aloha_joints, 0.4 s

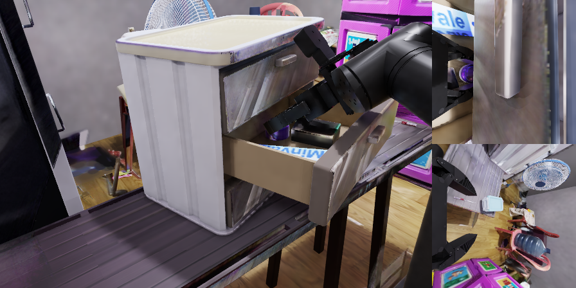R joints 57 -9 -44 -159 -25 46 33, 263 -338 208, 78 22 -58, 27 -96 -1, 94. L joints 48 31 3 -155 51 36 53, 299 272 152, 76 20 -61, 25 -97 0, 51. Camera -167 742 444, 74 -49 -46, -58 -81 -7
[0.832, 0.546, 0.059, -2.708, 0.882, 0.622, 0.931, 0.54, 0.994, -0.156, -0.769, -2.767, -0.442, 0.795, 0.568, 1.00]

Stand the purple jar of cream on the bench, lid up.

[0.905, 0.552, 0.131, -2.741, 0.910, 0.599, 0.918, 0.35, 0.994, -0.156, -0.769, -2.767, -0.442, 0.795, 0.568, 1.00]
